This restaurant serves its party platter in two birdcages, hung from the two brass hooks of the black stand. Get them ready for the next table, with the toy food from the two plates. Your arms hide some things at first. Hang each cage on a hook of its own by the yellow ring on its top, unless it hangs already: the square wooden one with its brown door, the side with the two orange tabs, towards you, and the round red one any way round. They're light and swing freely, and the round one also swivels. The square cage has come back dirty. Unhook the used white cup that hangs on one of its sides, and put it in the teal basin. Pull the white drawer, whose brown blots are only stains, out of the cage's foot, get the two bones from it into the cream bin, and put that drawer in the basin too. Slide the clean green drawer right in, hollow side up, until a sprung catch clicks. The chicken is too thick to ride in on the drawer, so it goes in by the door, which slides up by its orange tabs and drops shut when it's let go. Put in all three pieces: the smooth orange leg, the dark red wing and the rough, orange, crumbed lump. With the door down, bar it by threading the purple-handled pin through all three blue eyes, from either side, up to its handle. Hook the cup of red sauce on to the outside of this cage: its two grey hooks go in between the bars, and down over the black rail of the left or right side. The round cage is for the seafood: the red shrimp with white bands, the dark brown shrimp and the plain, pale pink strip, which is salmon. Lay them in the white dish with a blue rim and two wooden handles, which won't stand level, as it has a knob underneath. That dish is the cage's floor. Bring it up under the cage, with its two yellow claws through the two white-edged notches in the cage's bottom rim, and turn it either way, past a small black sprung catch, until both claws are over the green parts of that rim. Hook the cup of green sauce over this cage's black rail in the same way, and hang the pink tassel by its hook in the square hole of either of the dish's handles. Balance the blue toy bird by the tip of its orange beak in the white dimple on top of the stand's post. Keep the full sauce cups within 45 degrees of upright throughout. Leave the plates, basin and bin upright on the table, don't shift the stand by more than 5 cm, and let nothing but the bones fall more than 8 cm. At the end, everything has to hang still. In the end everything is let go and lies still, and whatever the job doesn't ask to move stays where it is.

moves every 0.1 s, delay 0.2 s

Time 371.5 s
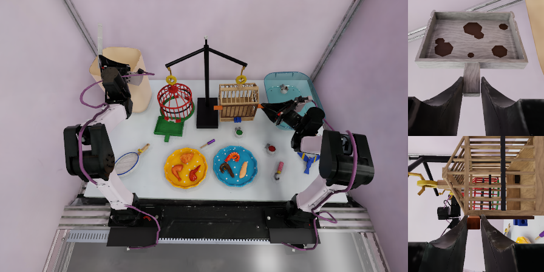C559 R555661383437498578500600503014 L395627416463492592459591491020

L499497498
L499497498
L499497498
L499497498
L499497499
L499497499
L500497499
L500497499
L500497499
L500497499
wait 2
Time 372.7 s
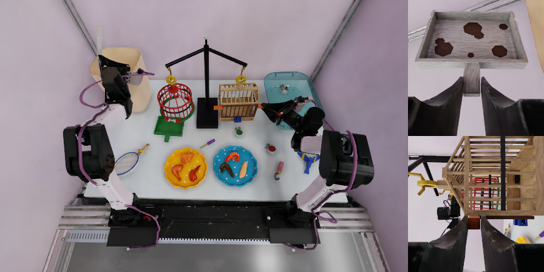C559 R555661383437498578500600503014 L395626415462492592459591491020

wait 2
L505498498499501498490
L509496496498503497490
L516488490497505494490
L521481485498506492490
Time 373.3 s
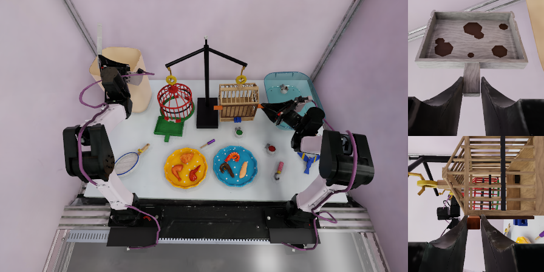C559 R555661383437498578500600503014 L395626415462493592459591490020

L526475482499507490490
L531473482500508489490
L529477484499508489490
L529478485499508488490
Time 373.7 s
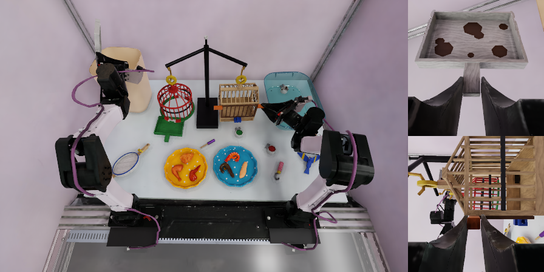C559 R555661383437498578500600503014 L399618409465494594463593492020

L529480485499508488490
L530480485500509487490
L532480484501509486490
L533480484501509485490
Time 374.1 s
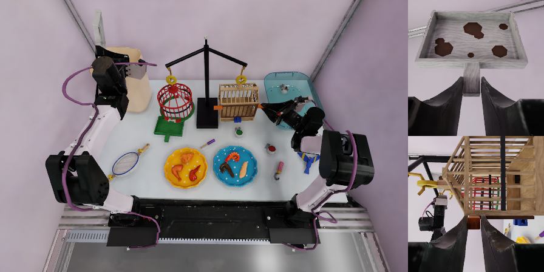C559 R555661383437498578500600503014 L405608403470494595470595496020

L534480484502508484490
L536483485502508483490
L537486485502508481490
L534492487502507482490
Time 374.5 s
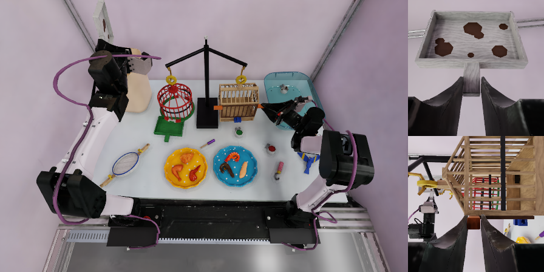C559 R555661383437498578500600503014 L416596396479493598483598504020

L536496487502507481490
L538499487502507479490
L534501490501506481490
L536503489501506480490
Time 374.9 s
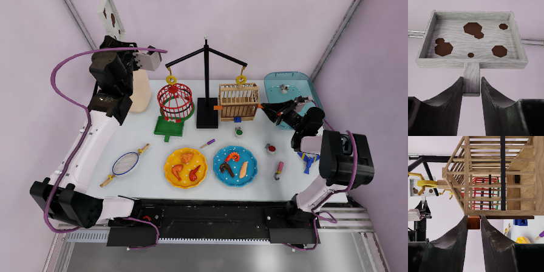C559 R555661383437498578500600503014 L427591390486491599499600509020

L537506488501506478490
L532509490500504481490
L535512489499505480490
L535516489499504479490
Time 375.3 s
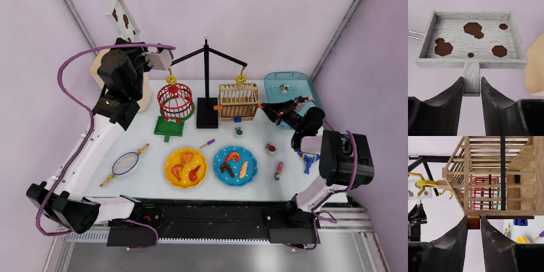C559 R555661383437498578500600503014 L438589385491490599518598511020

L532517491498504481490
L535521489497504480490
L535526488496504480490
L533527488495503482490
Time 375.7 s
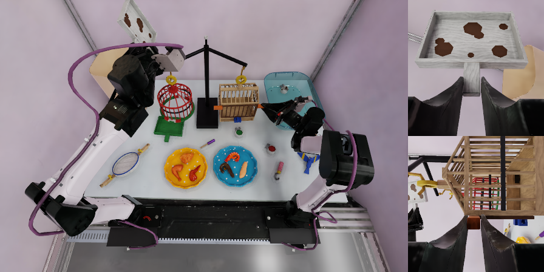C559 R555661383437498578500600503014 L448590380496490599535593511020

L538532486494504482490
L537534486493503481490
L535536486493503483490
L536537484492503483490
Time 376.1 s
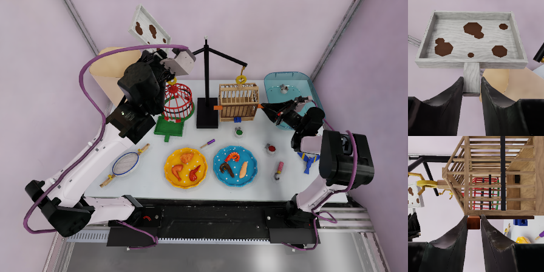C559 R555661383437498578500600503014 L458593375499491600552585508020

L535538483492503482490
L534537483492503483490
R500500500500500500533 L535539481491503483490
R500500500500500500533 L535541480491503483490
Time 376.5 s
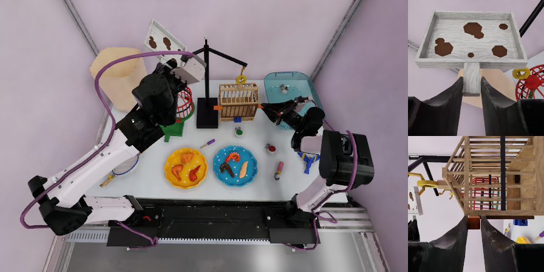C559 R555661383437498578500600503014 L468598368502495600567574502020

R501500500500500500529 L535541480491503484490
L536544479490503485490
L536545479490503485490
L536546480490503486490
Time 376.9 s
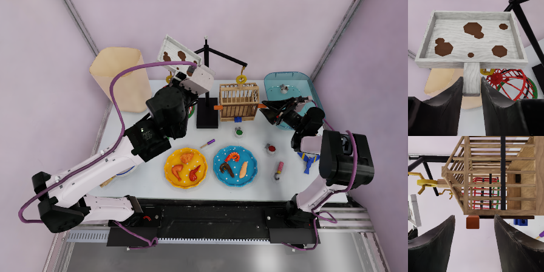C559 R555661383437498578500600503046 L477605361507499600579561495020

L537551481490503487490
L537553482490503488490
L538555482490503489490
R501499498 L539557483490504490490
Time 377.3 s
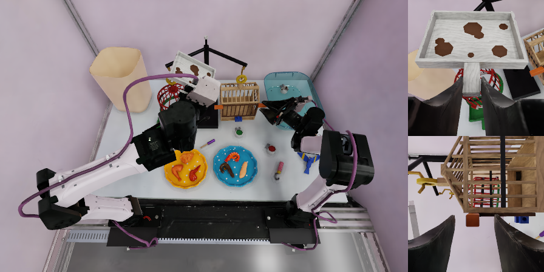C559 R555661383437498578500600503046 L485610355512503599587547488020

R503498495500499499500 L539559483490503491490
R504497493 L538559484491503491490
R507500489 L538558484491503491490
R510503487499500498500 L537558485492503491490
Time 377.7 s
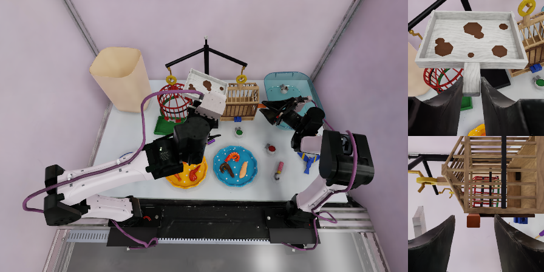C559 R555661383436498577500600503046 L494620349518507598592534481020

R512506484498501498500 L536555485493502490490
R512507483497502495500 L536556485493502490490
R512508482497503494500 L535556485493502491490
R511509482496503492500 L534555486493502491490
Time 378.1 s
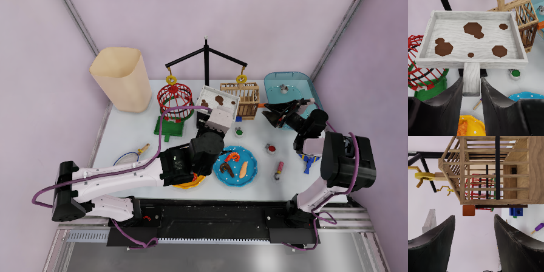C559 R557663380436500577502600502046 L504634343524512596594522474020

R507510483495503491500 L532556486494501492490
R503511483494503489500 L532556485494501492490
R500512483494503488500 L531557485494502492490
R499512485493504487487 L529558485494502493490
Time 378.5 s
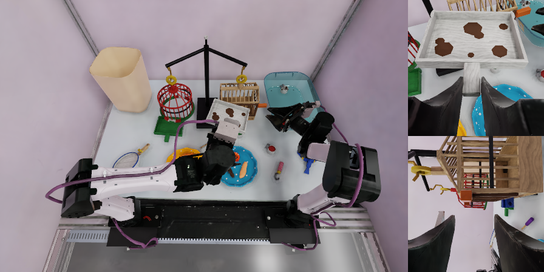C559 R560663375439505579509600501046 L513645339528515595595511470020

R497514487492505486487 L527558486495502495490
R496515488490506485491 L527558485495502496490
R493513488489505482500 L526560485495502498490
R490510488488505480500 L524561484495502499490
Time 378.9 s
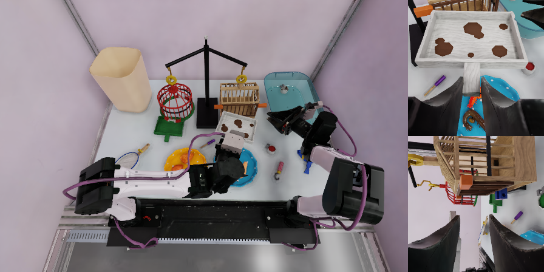C559 R560663371441512580520598500033 L520655336532517593595503468020

R488506490486504477500 L517554487496502500490
R487505491485504476500 L512547489497501502490
R487505491483504475500 L506535493498501502490
R487508490481504474500 L503526495
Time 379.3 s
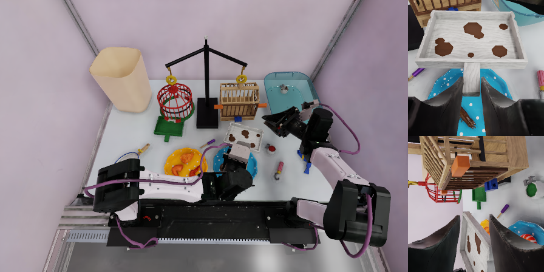C559 R554663367446529579539592492033 L528669332535519592594498465020

R487508489481504473500 L501522495
R488507488481504473500 L500523495499500504490
R489510488481504473500 L499524495499500505490
R490513487480505472500 L499524495499500505490
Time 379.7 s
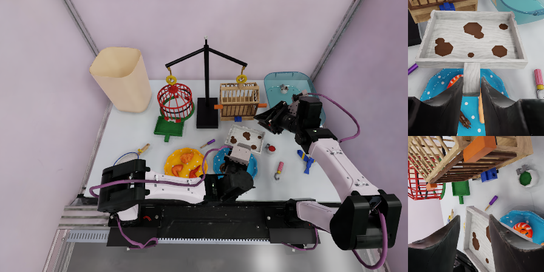C559 R546661365453549573558580484033 L529670332535519592594496465020

R491513485481505472500 L498523496499500505490
R491511484482505471500 L497516498499500504490
R492510483483505471500 L498506500
R492510482484506471500
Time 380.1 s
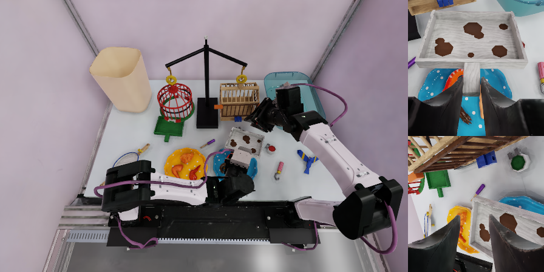C559 R538661363463567565573564476033 L529675330535521591593498464020

R492512479484507471500 L500498501
R492512476485507471500 L500498501
R491512475487507472500 L500498501
R493511476489507475500 L500498501
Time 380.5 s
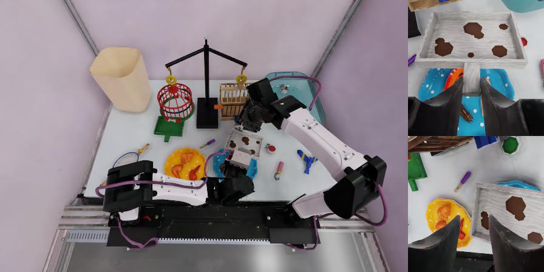C559 R528663358482583552588538471033 L529677330535522591593499464020

R497508479492507478500
R501506483495507482500
R503503487497506485500
R504502490498505487500
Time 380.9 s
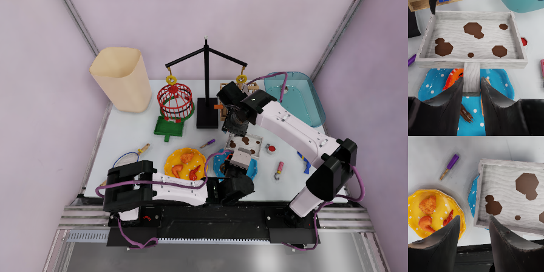C559 R520667352498590543594517470033 L529677330535522591593499464020

R504500493499505489500
R504500494499504490500
R506499496500504491500 L500498500
R506499496501504492500 L501498500
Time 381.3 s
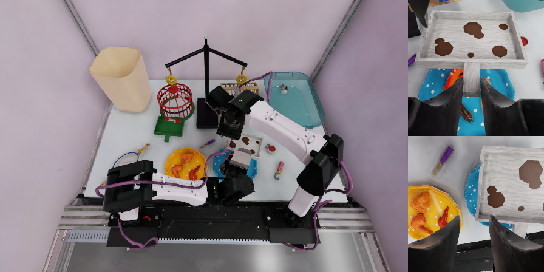C559 R517668349505592540595509469033 L529677330535522591593500464020

R505499497501503492500 L501498500
R504499496501503492500 L501498500
R504499497501503493500 L500498500
R506499498501503493500
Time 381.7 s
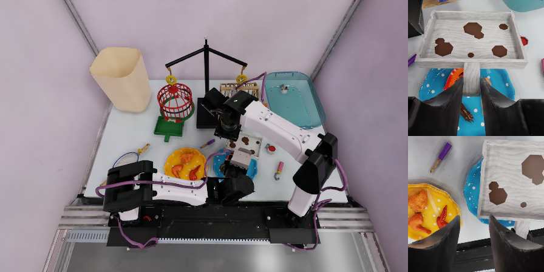C559 R515669348507592539595506469033 L529677330535522591593500464020

R509498499501504494500
R510497500502504494500
R510496500502504494500
R510497500502503494500
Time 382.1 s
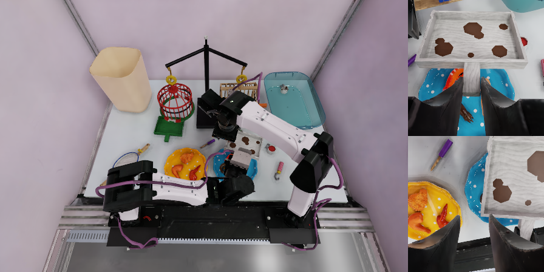C559 R514669348508592538595504470033 L529677330535522591593500464020

R510497500502503494500
R509497500502503495500
R507498500501502496500
R504499500
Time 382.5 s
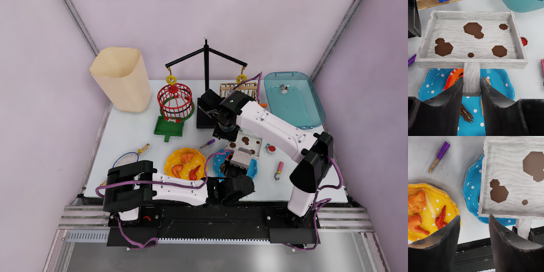C559 R515669348511591539595502468033 L529677330535522591593500464020

hold
hold
hold
hold
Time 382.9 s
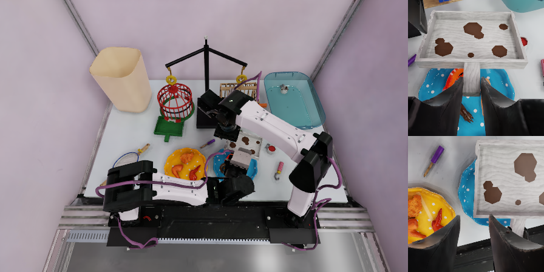C559 R516668348514591540594500467033 L529677330535522591593500464020

hold
R501504502499500501500
R502507505498501501500
R504515508497502502500
R504521508496502502500
R505524509495502502500
R504524506494501502500
R501521505494500502500
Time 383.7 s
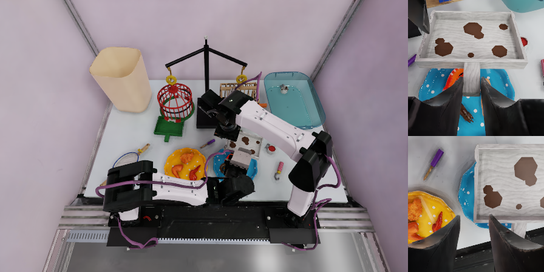C559 R517670349515591539594499465033 L529677330535522591593500464020

R500519503495499503500
R501517502495499503500
R502517501495499502500
R501515501496499502500
